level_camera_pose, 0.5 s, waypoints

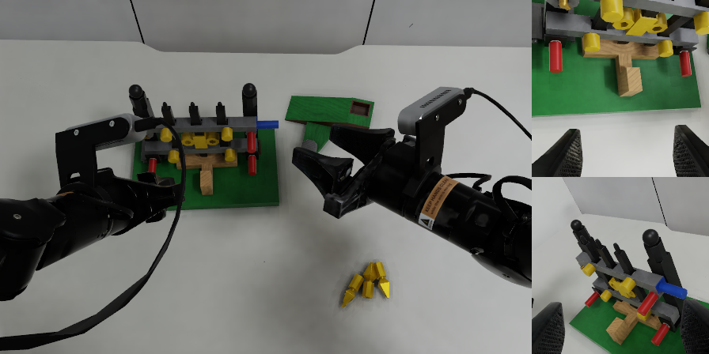R 65 488 297, -75 24 61, 66 37 66, 63. L -144 552 272, 32 74 60, 93 -38 -3, 48. Camera 700, 0 89 47, 100 0 0
R516622324425524561566537566063 L464638318532574560593462497048

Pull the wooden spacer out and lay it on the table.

R520616321417529548550499587070 L479656324494563577600501507036
